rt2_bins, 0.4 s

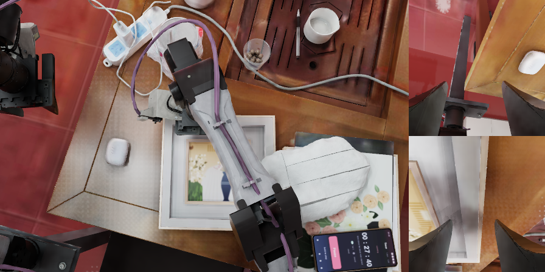R 392 -25 40, 0 0 -100, 97 25 0, 51. L 299 322 138, 6 2 -100, 32 -95 0, 66. Camera 198 -49 833, 19 5 -98, 26 -97 0

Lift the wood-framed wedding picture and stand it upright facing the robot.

0 128 128 125 128 128 128 107 128 128 128 128 128 128 61
